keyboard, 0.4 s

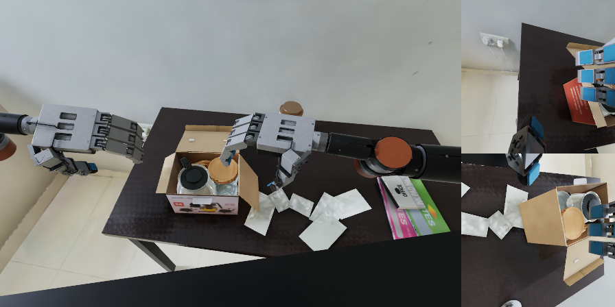R 76 490 317, -1 100 -1, 62 0 -78, 108, tips -100 -44 147, -142 -171 142, -112 -187 140, -86 -207 136. L -342 490 359, -7 93 35, 88 -11 47, 83, tips -101 53 142, -125 156 144, -94 167 143, -62 176 139. Base. Head -8 52. Camera 682, 0 79 61, 100 0 0

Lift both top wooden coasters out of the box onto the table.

R> a58 r4 w13 i2 e14 z31 thumb -1 8 2 index -18 -24 -11 middle -17 -25 -10 ring -17 -25 -11 B 0 0 0.1
